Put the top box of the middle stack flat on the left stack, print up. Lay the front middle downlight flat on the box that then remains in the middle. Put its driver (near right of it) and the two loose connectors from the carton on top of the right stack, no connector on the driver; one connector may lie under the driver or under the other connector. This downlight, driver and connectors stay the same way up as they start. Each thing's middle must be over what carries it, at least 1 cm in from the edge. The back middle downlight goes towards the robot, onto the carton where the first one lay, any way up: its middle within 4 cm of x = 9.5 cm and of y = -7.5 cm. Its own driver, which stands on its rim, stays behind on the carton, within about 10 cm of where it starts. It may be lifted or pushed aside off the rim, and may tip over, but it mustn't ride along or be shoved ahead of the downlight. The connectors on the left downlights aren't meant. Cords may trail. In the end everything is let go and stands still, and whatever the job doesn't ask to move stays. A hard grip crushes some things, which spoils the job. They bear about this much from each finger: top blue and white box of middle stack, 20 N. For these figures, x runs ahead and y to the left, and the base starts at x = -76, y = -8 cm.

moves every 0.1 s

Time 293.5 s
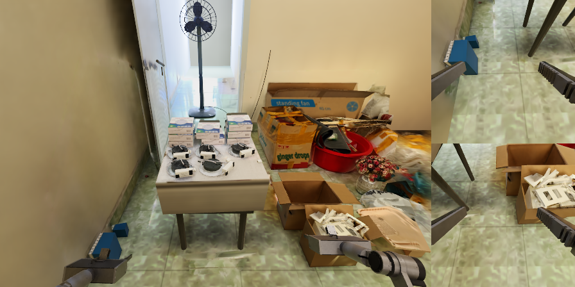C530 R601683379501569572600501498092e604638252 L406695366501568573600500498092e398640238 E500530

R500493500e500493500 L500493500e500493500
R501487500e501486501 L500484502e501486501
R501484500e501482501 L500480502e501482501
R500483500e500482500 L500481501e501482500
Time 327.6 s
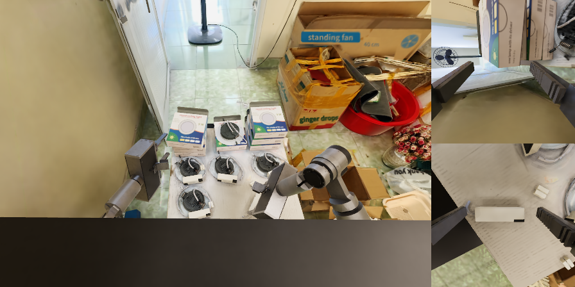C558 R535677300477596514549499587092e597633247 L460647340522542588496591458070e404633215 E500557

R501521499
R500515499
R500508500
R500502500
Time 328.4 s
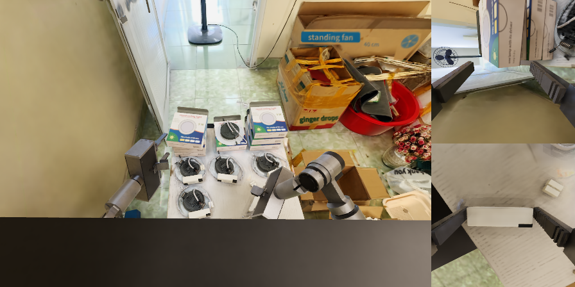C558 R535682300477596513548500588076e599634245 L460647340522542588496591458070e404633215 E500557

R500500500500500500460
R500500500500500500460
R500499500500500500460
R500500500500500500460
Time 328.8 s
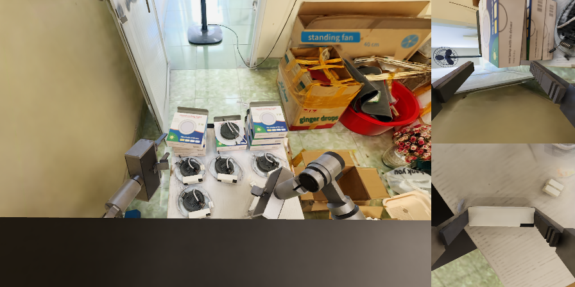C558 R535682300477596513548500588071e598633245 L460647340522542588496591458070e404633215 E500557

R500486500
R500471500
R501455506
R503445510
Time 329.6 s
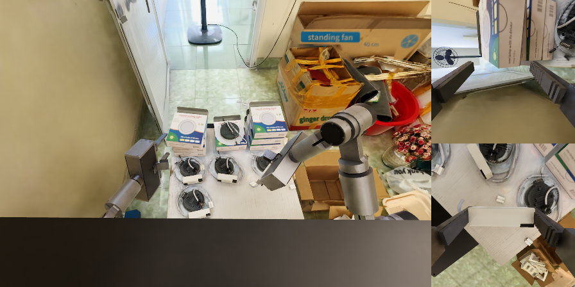C558 R542655319480596517565500576071e592626267 L460647340522542588496591458070e404633215 E500557

R520480556500517500490
R520480556501516500490
R517482558501516500490
R515484559500517500490
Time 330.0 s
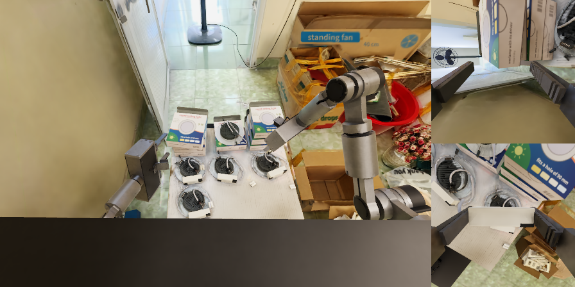C558 R551648343485597521582500557071e590617281 L460647340522542588496591458070e404633215 E500557

R510488560500517500490
R507492562501518500490
R503496562501518500490
R500499561500517500490
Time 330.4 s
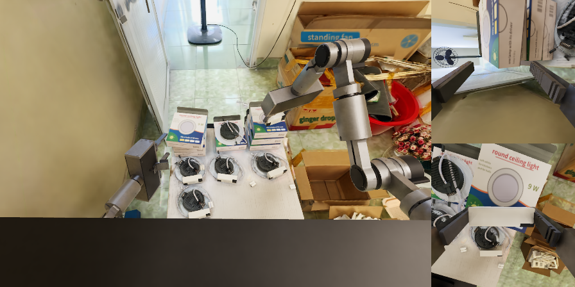C558 R554646369492597525594500533071e586605293 L460647340522542588496591458070e404633215 E500557

R499510541500511500490
R499520522500505500490
R499520509
R499513502
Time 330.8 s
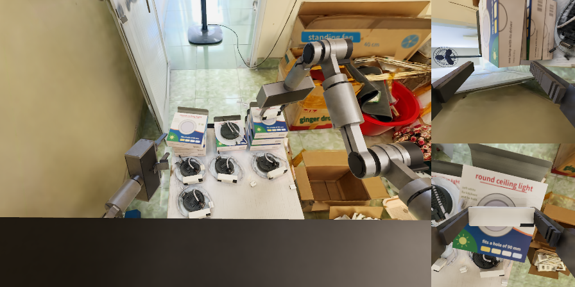C558 R554653378493597525597500526071e583599297 L460647340522542588496591458070e404633215 E500557

R500506500e495504496
R500501500e495502497
hold
hold
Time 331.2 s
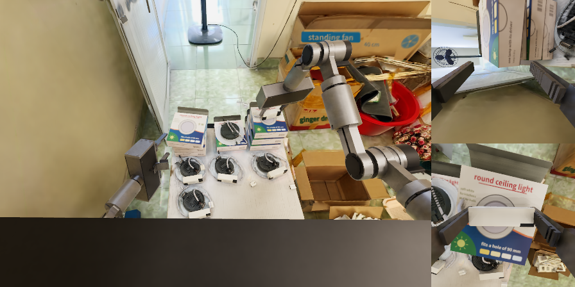C558 R554654378494597525597500526071e582599296 L460647340522542588496591458070e404633215 E500557

hold
hold
R500500500500500500522
R500500500500500500522
R500500500500500500518
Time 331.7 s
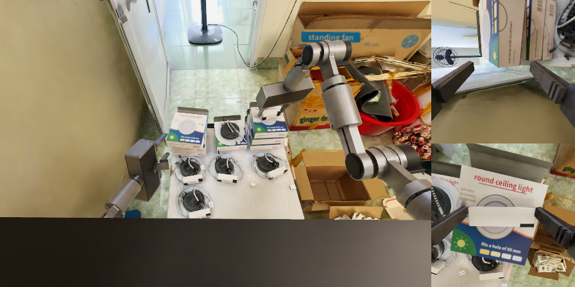C558 R554654378494597525597500526089e582599296 L460647340522542588496591458070e404633215 E500557

R500500500500500500505
hold
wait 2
R500484500
R500469500
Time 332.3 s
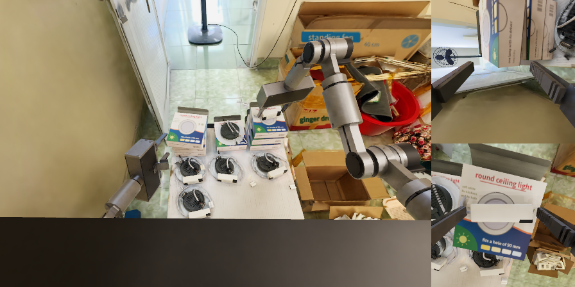C558 R554650378494597525597500526092e582600296 L460647340522542588496591458070e404633215 E500557

R507469480
R514477457499501500500
R519492444497502499500
R520503439496502499500
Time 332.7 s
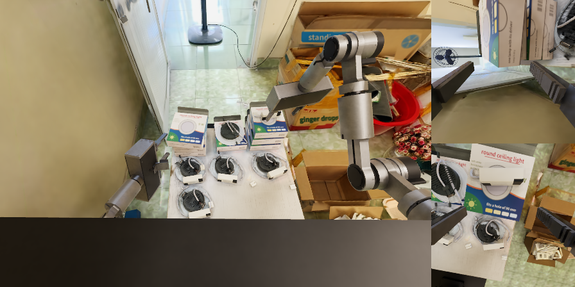C558 R558641364494597524597500525092e585605292 L460647340522542588496591458070e404633215 E500557

R520515439496502499500e508536466
R519523442497502499500e508535461
R518532445497502499500
R517538448497502500500
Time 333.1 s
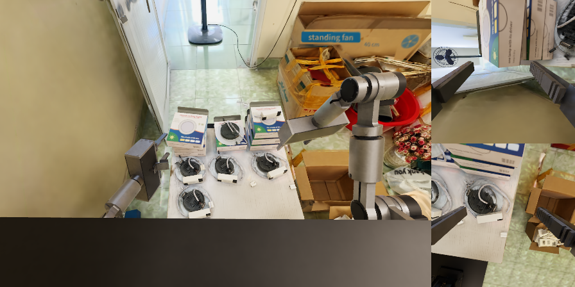C558 R567652336496598519598500522092e590621274 L460647340522542588496591458070e404633215 E500557

R516541450496502500500
R516542452496501499500
R513535461497501499500
R510527470
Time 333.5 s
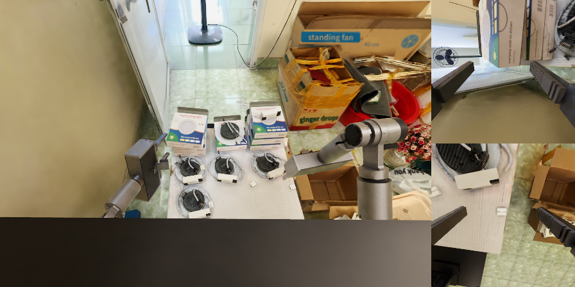C558 R573668318497599515598500520092e595631255 L460647340522542588496591458070e404633215 E500557

R505514484
R501503496
R500499500
hold
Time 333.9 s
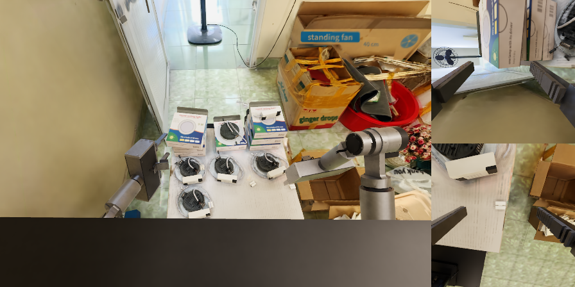C558 R574670315497599514598500520092e596632251 L460647340522542588496591458070e404633215 E500557

hold
hold
R499507500500500500460
R499513500500500500460
R499516499499500500460
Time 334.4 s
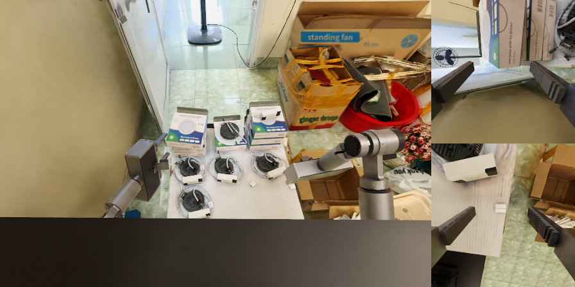C558 R573673316496599515598501520062e596632249 L460647340522542588496591458070e404633215 E500557

R499516500499500500467
R499519500500500500480
R499522500500500500492
R500520499
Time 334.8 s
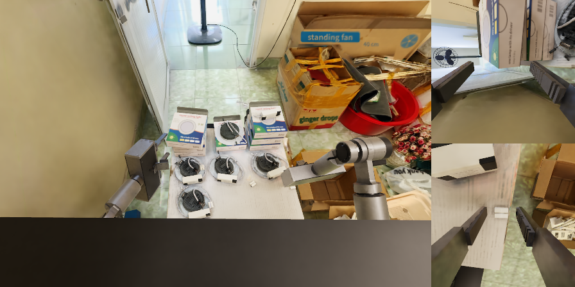C558 R573680317496599515598501520038e597633246 L460647340522542588496591458070e404633215 E500557

R500516499
R500509499
R501502500
hold
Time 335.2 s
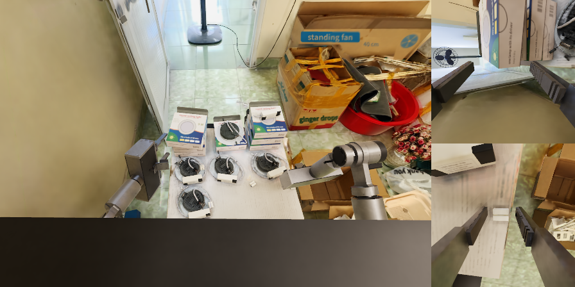C558 R573684316496599515598501519037e597633244 L460647340522542588496591458070e404633215 E500557

hold
hold
R500500499500500500463
R500500500500500500463
R500500501500500500474
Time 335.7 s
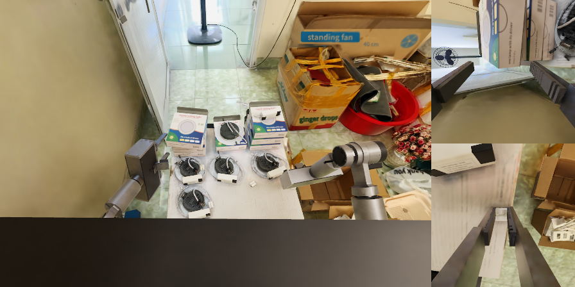C558 R573685316496599515598501519014e597633244 L460647340522542588496591458070e404633215 E500557

R500499500500500500486
R500500499500500500486
R500500500500500500486
R500485500
R500471500
R498455504
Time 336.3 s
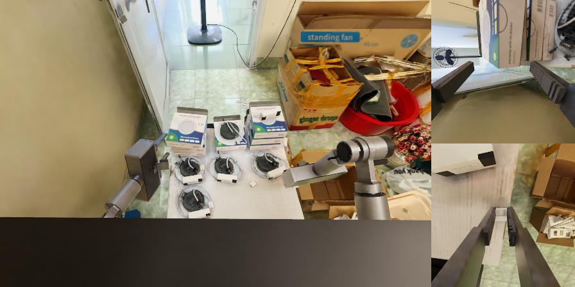C558 R573677316497599514598500520014e596632249 L460647340522542588496591458070e404633215 E500557

R497444506
R489448523
R482457538
R478467548
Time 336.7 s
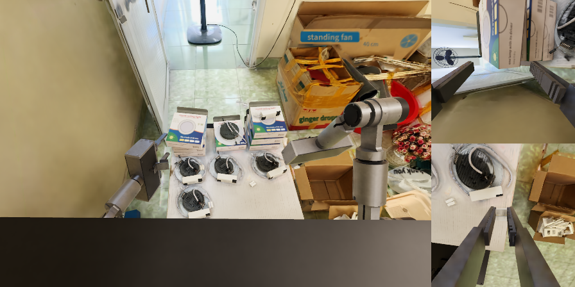C558 R568657327497599514598501519014e591625268 L460647340522542588496591458070e404633215 E500557

R476474552
R478479556
R481482558
R489488559
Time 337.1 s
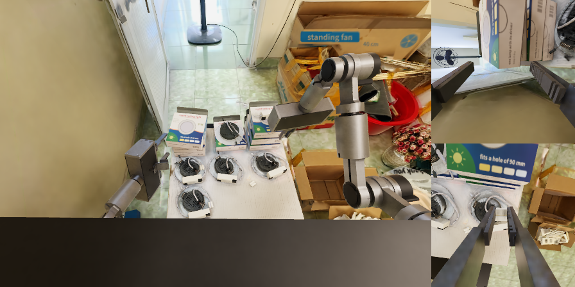C558 R560650348497599514598501520014e584613285 L460647340522542588496591458070e404633215 E500557

R495493560
R498506543
R500518525
R500518510
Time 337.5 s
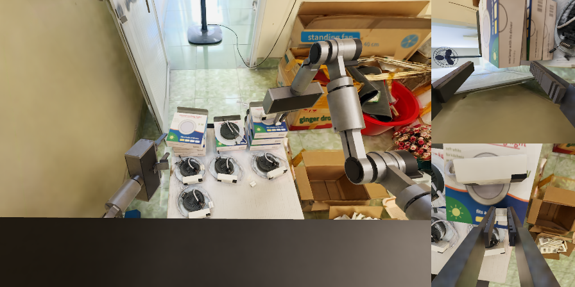C558 R559652367497599514598501519014e582602295 L460647340522542588496591458070e404633215 E500557

R500512503
R500506500
hold
hold
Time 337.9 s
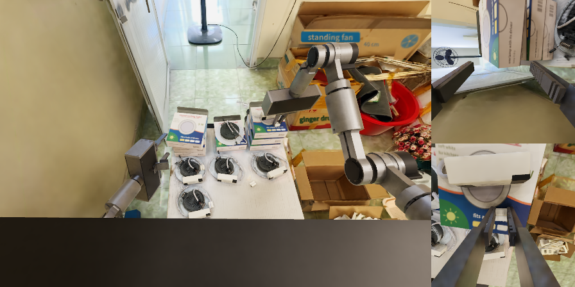C558 R559655367496599514598501519014e582602294 L460647340522542588496591458070e404633215 E500557

hold
R500500500500500500522
R500500499500500499522
R500499500500500499516
hold
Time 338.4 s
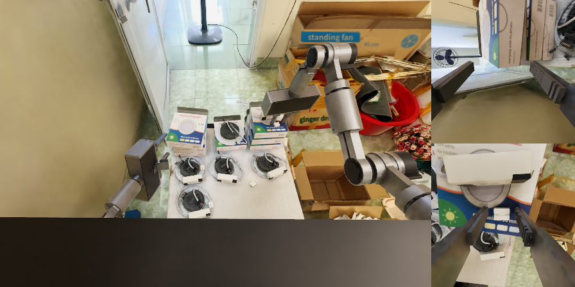C558 R559656367497599514598500520035e582602295 L460647340522542588496591458070e404633215 E500557

hold
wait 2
R500487500
R500475499
R493471486501497500500
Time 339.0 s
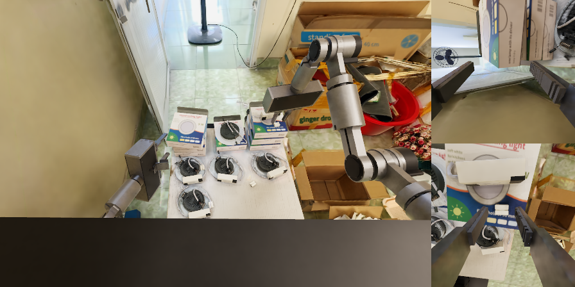C558 R559649366497599514598500520035e582601295 L460647340522542588496591458070e404633215 E500557

R486472471500495500500
R480487458499492500500
R477501450500490500500
R476514449500489500500
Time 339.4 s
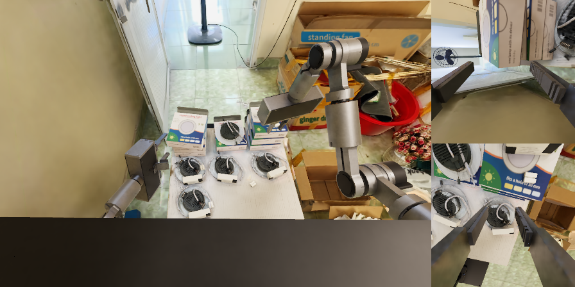C558 R550645349496599515595499532035e579609288 L460647340522542588496591458070e404633215 E500557

R477522451500489500500
R479530455499491500500
R481535458499492500500
R482538460500491500500e496526458
